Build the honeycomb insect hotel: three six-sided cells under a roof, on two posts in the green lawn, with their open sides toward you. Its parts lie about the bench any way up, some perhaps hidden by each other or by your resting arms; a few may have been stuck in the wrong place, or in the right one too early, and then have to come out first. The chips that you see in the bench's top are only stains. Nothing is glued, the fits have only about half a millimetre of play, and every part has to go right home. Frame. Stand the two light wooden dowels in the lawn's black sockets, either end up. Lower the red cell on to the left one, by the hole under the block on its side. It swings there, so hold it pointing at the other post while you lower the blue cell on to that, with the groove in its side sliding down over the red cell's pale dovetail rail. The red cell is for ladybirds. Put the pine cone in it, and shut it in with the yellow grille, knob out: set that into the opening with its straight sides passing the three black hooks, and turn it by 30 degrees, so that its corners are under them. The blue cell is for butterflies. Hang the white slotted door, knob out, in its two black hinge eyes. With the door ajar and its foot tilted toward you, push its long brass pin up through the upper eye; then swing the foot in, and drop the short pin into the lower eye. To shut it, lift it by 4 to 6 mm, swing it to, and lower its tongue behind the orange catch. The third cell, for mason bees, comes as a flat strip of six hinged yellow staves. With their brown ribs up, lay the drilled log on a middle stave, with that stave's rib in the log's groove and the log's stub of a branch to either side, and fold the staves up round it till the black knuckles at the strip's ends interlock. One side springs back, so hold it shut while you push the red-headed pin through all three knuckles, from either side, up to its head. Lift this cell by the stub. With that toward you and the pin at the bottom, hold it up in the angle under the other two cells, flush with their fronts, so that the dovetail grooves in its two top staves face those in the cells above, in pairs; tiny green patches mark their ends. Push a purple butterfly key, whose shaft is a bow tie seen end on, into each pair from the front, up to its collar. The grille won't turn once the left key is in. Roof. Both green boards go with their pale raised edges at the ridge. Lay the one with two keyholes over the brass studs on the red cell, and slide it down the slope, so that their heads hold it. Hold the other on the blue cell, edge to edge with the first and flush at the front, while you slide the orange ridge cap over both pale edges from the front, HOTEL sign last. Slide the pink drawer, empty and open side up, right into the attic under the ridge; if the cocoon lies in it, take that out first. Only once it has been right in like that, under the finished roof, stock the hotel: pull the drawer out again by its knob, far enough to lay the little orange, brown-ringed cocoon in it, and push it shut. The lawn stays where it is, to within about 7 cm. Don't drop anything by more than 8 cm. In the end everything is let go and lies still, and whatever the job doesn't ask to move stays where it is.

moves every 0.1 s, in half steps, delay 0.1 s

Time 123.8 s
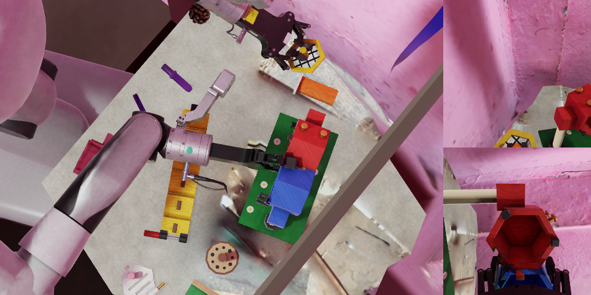C580 R531794292598499481499400497068e418781244 L538792342582541461456503410013e439772433

R504500499e496506506
R502500499502500499477e496506506
R500504500502502499477
R501502502500500500485
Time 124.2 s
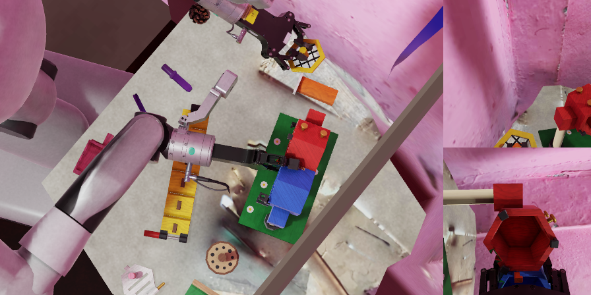C580 R532794292598499481498400497059e418782244 L538792342582541461456503410013e439772433

R500504500501500502488
R500504500501500502489
R500502500500500500489
hold
